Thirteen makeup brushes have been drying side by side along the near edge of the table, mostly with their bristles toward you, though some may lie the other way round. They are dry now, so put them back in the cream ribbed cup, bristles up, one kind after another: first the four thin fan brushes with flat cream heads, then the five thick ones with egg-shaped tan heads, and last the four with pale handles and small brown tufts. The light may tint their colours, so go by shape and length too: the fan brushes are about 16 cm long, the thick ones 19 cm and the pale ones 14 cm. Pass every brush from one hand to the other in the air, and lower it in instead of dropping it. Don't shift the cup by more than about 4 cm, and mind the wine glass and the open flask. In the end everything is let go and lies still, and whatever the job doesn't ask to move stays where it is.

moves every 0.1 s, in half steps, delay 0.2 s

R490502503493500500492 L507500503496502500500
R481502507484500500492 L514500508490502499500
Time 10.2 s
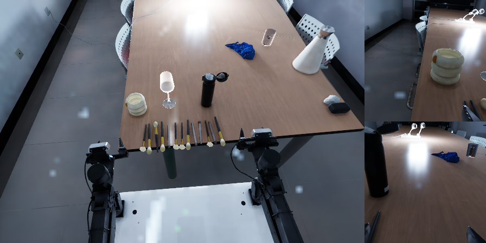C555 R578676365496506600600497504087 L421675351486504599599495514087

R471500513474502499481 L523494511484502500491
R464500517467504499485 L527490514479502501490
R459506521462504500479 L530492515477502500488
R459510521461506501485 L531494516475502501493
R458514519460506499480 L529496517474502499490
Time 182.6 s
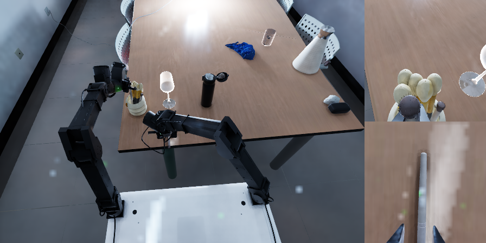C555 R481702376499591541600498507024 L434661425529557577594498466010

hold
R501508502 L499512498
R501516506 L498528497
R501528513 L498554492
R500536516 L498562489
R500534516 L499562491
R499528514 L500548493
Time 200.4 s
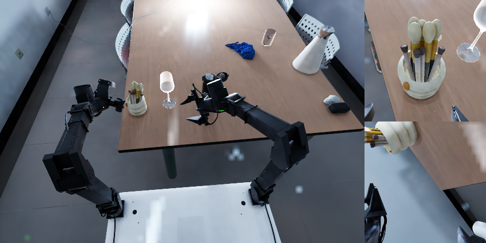C555 R502666382420557520537573442069 L424664401530557577594498465068

hold
hold
hold
hold
hold
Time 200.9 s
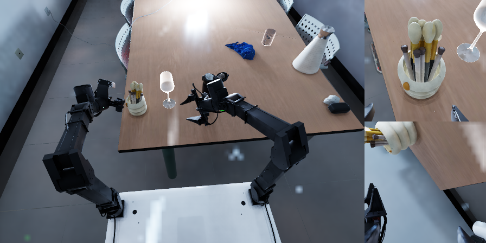C555 R502666382420557520537573442069 L424664401530557577594498465068

done
